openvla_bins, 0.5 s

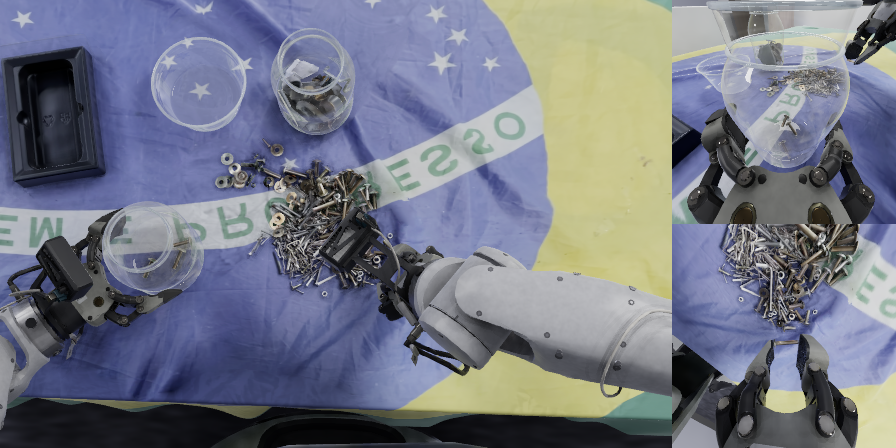R 72 66 1004, -28 -5 96, 62 -77 14, 31. L -227 34 999, 80 -57 21, 60 79 -15, 108. Camera 1050, 0 -18 -98

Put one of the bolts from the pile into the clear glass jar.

110 120 95 128 126 107 0 128 128 128 128 128 128 191
